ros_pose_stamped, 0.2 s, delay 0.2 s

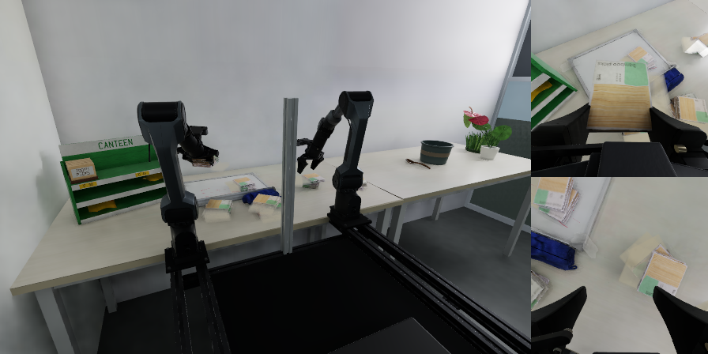R 296 -302 118, 30 17 -94, 38 -92 -4, 99. L 297 178 203, 55 -35 -76, -55 -84 -1, 70. Camera -714 328 519, 86 -36 -36, -38 -93 1
right_pose: {position: {x: 0.2955, y: -0.3024, z: 0.1185}, orientation: {x: -0.966, y: -0.190, z: -0.168, w: 0.053}}
right_gripper: {position: 0.0992}
left_pose: {position: {x: 0.2969, y: 0.1784, z: 0.2032}, orientation: {x: 0.898, y: -0.270, z: 0.335, w: 0.094}}
left_gripper: {position: 0.0696}

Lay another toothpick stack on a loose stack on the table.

right_pose: {position: {x: 0.3171, y: -0.3777, z: 0.0931}, orientation: {x: -0.988, y: -0.007, z: -0.154, w: 0.002}}
right_gripper: {position: 0.0995}
left_pose: {position: {x: 0.3265, y: 0.2835, z: 0.2071}, orientation: {x: 0.929, y: 0.011, z: 0.369, w: -0.008}}
left_gripper: {position: 0.0591}
